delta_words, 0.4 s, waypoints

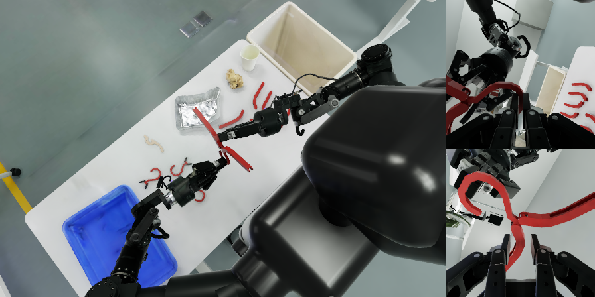R -5 705 224, -91 -20 -37, 31 -91 -28, 31. L -3 781 171, 80 7 59, 12 95 -28, 8. Camera 1121, 0 96 26, 100 0 0

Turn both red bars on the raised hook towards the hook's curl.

R right 12 up 19 away 6 tipaway 9 cw 1 tipleft 6 open 48 L down 2 near 1 tipaway 0 close 8
